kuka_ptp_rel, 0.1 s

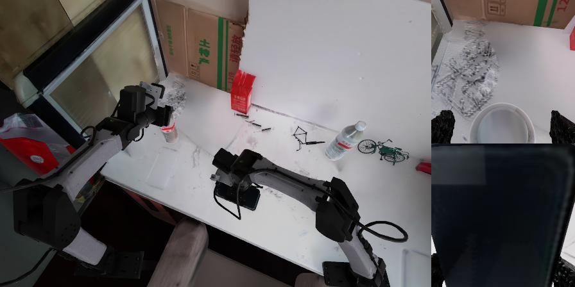R joints 56 136 113 -69 0 -14, 254 -25 38, -1 -2 -100, 93 -35 0, 80. L joints -15 99 79 -15 0 1, 493 264 219, 78 -22 -59, -28 -96 -1, 74. Camera -1 56 871, 48 1 -88, 4 -100 1

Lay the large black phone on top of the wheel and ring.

R: PTP_REL {A1 -0.01, A2 0.12, A3 -0.40, A4 0.49, A5 -0.01, A6 -0.02}
R: GRIP(75.1)
L: GRIP(73.2)
